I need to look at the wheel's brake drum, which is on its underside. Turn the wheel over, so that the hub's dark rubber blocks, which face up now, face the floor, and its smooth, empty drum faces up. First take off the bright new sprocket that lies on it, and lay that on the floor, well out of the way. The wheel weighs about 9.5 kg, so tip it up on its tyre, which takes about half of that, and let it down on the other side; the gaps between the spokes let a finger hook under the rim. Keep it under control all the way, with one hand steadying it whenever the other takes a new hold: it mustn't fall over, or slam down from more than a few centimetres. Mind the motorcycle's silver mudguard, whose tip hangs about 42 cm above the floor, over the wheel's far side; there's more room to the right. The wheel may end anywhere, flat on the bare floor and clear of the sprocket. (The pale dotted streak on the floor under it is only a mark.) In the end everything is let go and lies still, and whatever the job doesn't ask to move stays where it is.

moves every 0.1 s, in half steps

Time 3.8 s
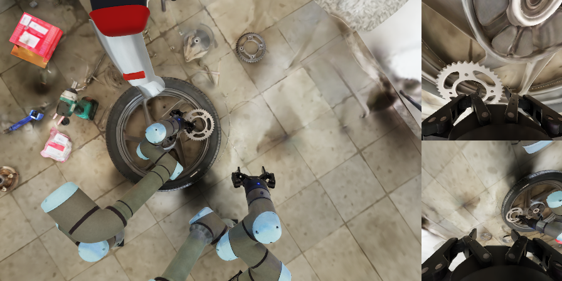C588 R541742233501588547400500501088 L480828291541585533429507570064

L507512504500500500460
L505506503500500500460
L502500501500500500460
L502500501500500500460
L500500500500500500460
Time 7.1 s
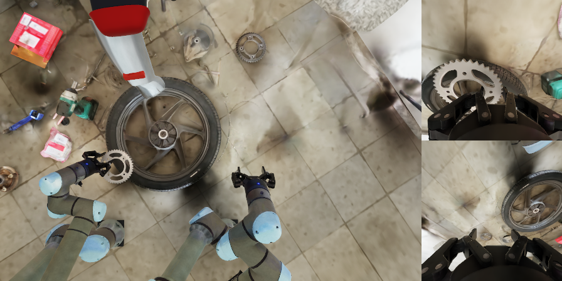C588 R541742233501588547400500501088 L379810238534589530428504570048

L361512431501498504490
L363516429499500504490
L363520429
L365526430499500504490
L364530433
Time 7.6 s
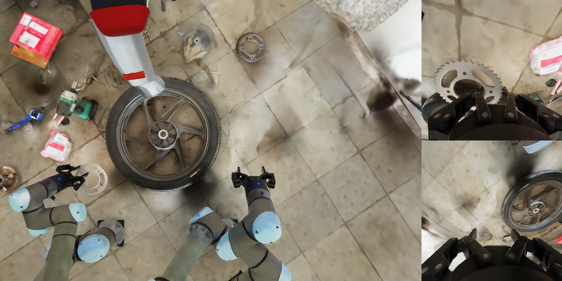C588 R541742233501588547400500501088 L347815221531590530428502570048

L368540432500500506490
L368546432
L380558439
L388566446500498502490
L413574458
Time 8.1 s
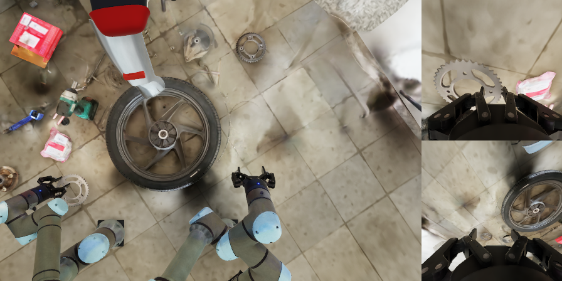C588 R541742233501588547400500501088 L320828207529591529428501569048

L432576465
L460570479
L476564485
L491544496
L495532497
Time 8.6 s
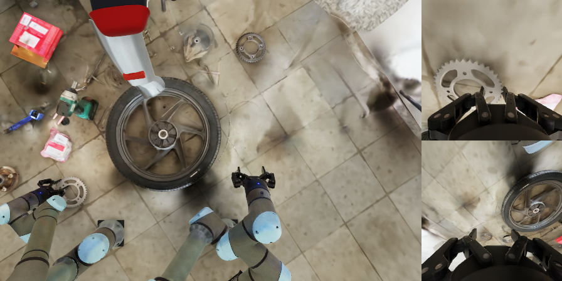C588 R541742233501588547400500501088 L312842203529591529428500569048

L498512500500500500516
L498506500500500500516
L498498500500500502516
L498498500500500502511
hold
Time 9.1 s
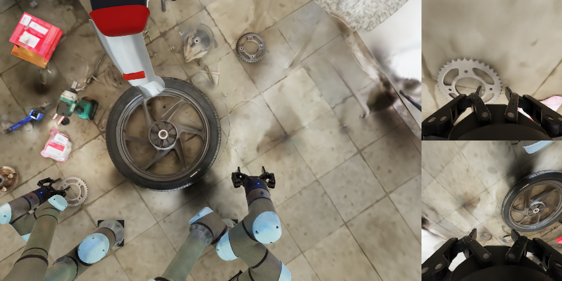C588 R541742233501588547400500501088 L312844203528591529428500569064

hold
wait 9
R492514525499496502500 L500476498
R483528549496492507500 L497454497
R469556590491486513500 L489412488
R461570615489484515500 L483392482
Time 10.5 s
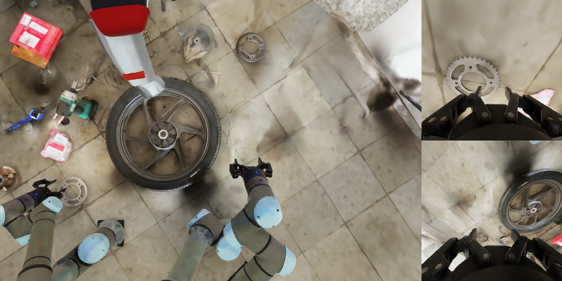C588 R537749243494590544400495495088 L311833202528591529428500569064

R452582631488480517500 L471378468
R454580631488480517500 L465386457
R452582629486478520500 L448402441
R451582628486478520500 L439416429
R449584626487476522500 L433438422
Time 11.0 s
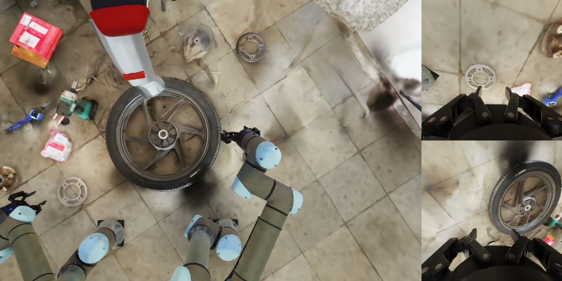C588 R527768273473591531404479480088 L300810190528591529428500569064

R449584626487474522500 L435450421
R446588625485474522500 L442468432
R446590621483472523500 L450478440
R445592617482470525500 L468488461
R442594615482468527500 L479492472
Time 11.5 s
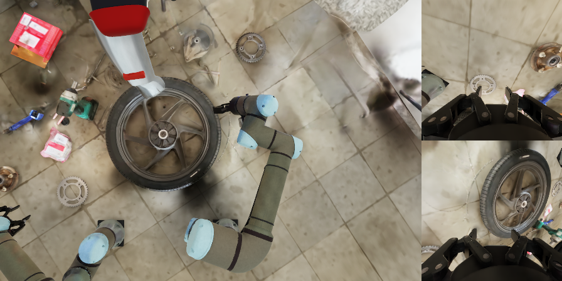C588 R514788301452587511417458464088 L289803176528591530428500569064

R439598610481466530500 L491498488
R435600605479466532500 L496502493
R435602595478462534500 L500502500
R432604585476460537500
R437596563478460534500
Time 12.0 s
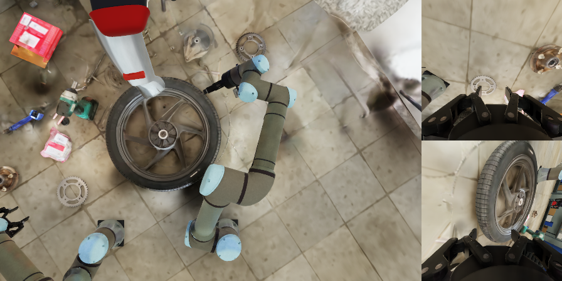C588 R500811323432570480444432453088 L288803175528591530428500569064

R443588545478462534500
R452574524483472525500
R458566513488482517500
R467548502495492505500
R475536500
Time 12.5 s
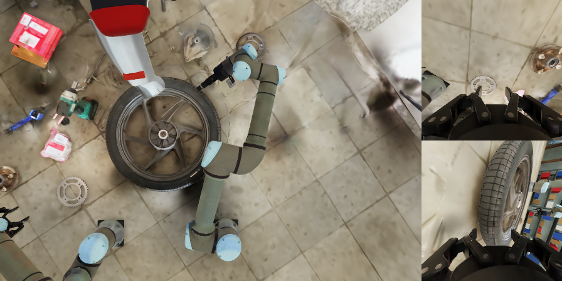C588 R490826328427557461463420452088 L288803175528591529428500569064

R487518497
R494504500
R498496500
hold
hold
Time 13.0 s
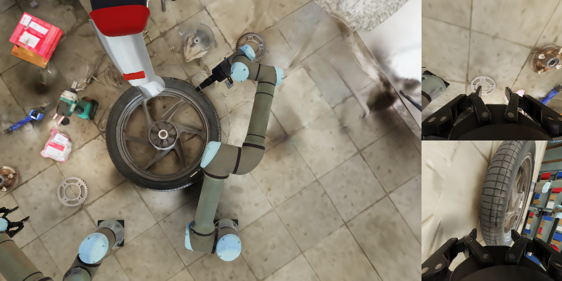C588 R489827328428557461463420452088 L288803175528591529428500569064

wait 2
R491508490
R485520479
R478528470
R478528470
R479526472
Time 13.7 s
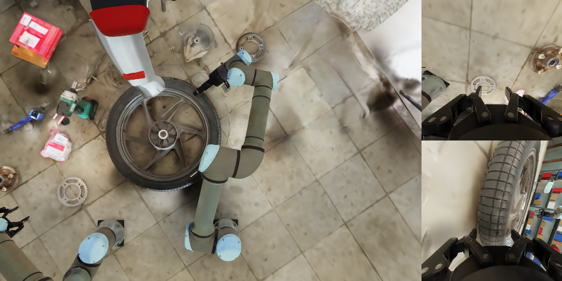C588 R485832323428557461463420452088 L288803175528591529428500569064

R482522476
R485516481
R488512486
R494506493
R497502497
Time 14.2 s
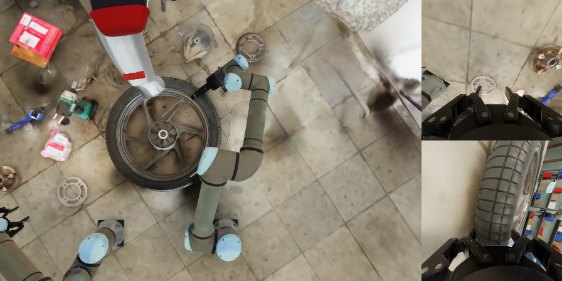C588 R482835319428557461463420452088 L288803175528591529428500569064

R500500500
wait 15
R502502500
hold
hold
hold
hold
hold
hold
hold
hold
hold
R500500500500500500495
R500500500500500500495
R500500500500500500495
hold
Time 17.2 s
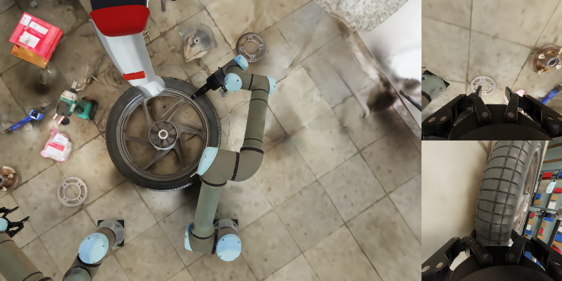C588 R483836319428557461463420452083 L288803175528591529428500569064

hold
hold
hold
hold
hold
hold
R500500502500500500477
R500500502500500500477
R500500502500500500478
R500500500
R500500500
R500500500
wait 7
R500496500
R498494500
R498492500
R498490500
R498490500
R498488500
R500488500
R503486497500502502490
R507486494
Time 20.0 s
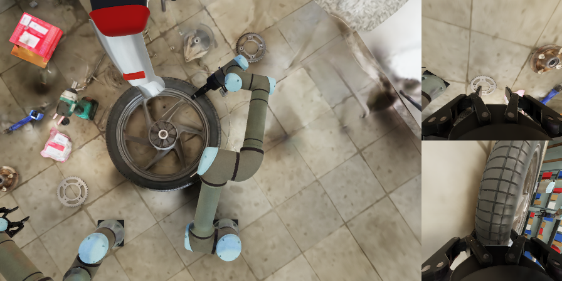C588 R483835319427556461464420452082 L288803175528591529428500569064

R512486489500504500490
R500500500500500500490
R500500500500500500490
R500500502
R492500508
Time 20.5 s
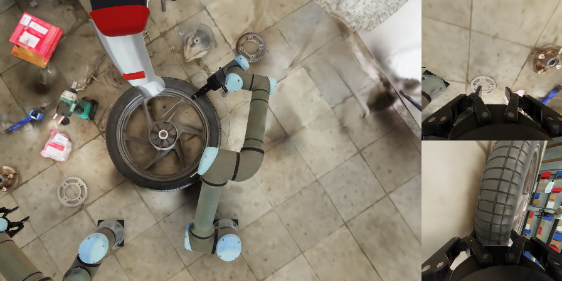C588 R483835319427556461464419453082 L288803175528591529428500569064

R492498508
R494500508500500500514
R500500500500500500506
R500500500500500500506
R501500496
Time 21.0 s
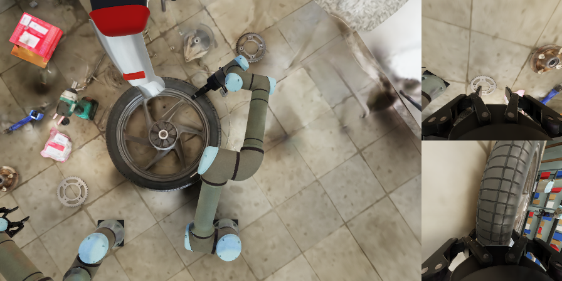C588 R483836319427555460464419454088 L288803175528591529428500569064

R500496500
R500496500
R500496500
R500496500
R500496500
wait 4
R500500500500500500472
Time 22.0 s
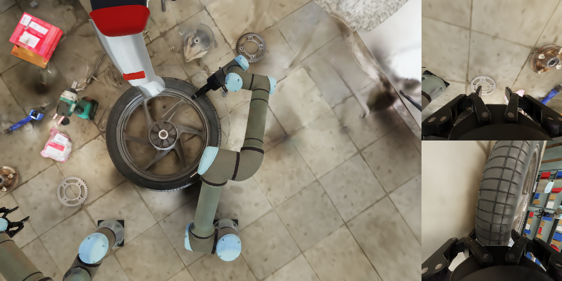C588 R483836319427556460464419453087 L288803175528591529428500569064

R500500500500500500472
R500500500500500500474
R498500500500500500479
R500500500500500500479
R500500500500500500479
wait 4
R498498500
R498496500
R499494502
R499494502
R499492502
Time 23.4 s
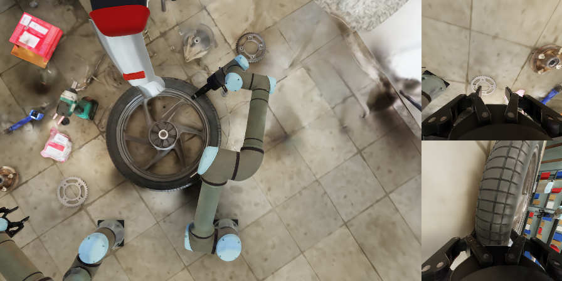C588 R483835319427556460464419454082 L288803175528591529428500569064

R497490503
R497490503
R497488503
R495486503
R495486503
R495484503
R495484503
R495482503
R495482503
R495482503
R495484503
R495484503
R495484503
R495484503
R495484503
R495484503
R495484503
R495484503
R495484503
R495484503
R495484503
R495484503
R497484503
R497484503
R499484502
R499484502502502501490
R499484502
R499484502
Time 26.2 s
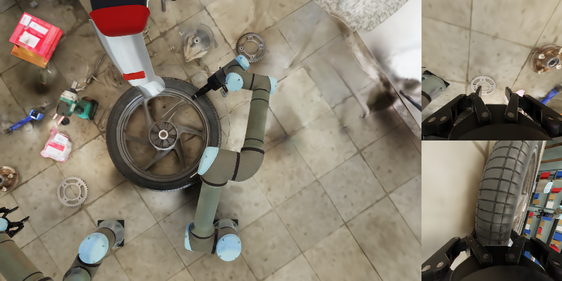C588 R483834318427556460464419454082 L288803175528591529428500569064

R497484503
R497486503
R497486503
R497486503
R497486503
R497486503
R497486503
R495486503
R495486505
R495486505
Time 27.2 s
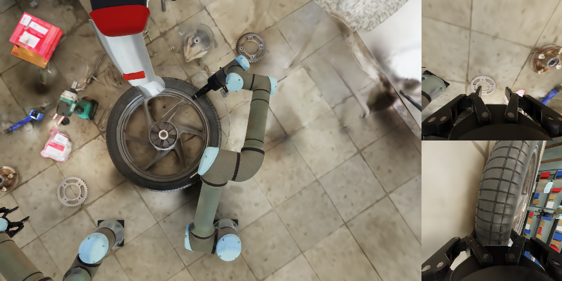C588 R484834318427556460464419454082 L288803175528591529428500569064

R495484505
R497486503
R497488503
R497488503
R495486503
R495486503
R497486503
R499486502
R500486502
R500486500502504501490
R502486500
R504486499
